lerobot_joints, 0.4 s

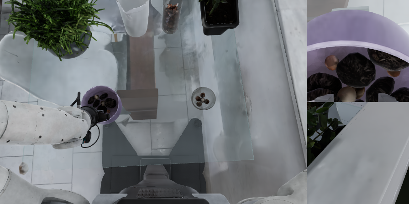R joints -13 -28 61 -45 10 37 80, 563 -500 409, 72 41 -56, 50 -87 1, 80. L joints 128 65 -84 -140 26 15 -16, 288 240 97, 31 0 -95, 0 100 0, 31. Camera 157 12 855, 22 0 -97, 0 -100 0
{"right_j1.pos": -13.0, "right_j2.pos": -28.3, "right_j3.pos": 60.7, "right_j4.pos": -45.3, "right_j5.pos": 9.9, "right_j6.pos": 37.0, "right_j7.pos": 79.5, "right_grip.pos": 100, "left_j1.pos": 128.3, "left_j2.pos": 65.0, "left_j3.pos": -84.3, "left_j4.pos": -139.6, "left_j5.pos": 25.7, "left_j6.pos": 14.8, "left_j7.pos": -16.0, "left_grip.pos": 39}

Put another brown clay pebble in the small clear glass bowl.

{"right_j1.pos": -13.0, "right_j2.pos": -28.3, "right_j3.pos": 60.7, "right_j4.pos": -45.3, "right_j5.pos": 9.9, "right_j6.pos": 37.0, "right_j7.pos": 79.5, "right_grip.pos": 100, "left_j1.pos": 128.0, "left_j2.pos": 62.5, "left_j3.pos": -87.3, "left_j4.pos": -138.3, "left_j5.pos": 17.2, "left_j6.pos": 12.0, "left_j7.pos": -17.2, "left_grip.pos": 25}
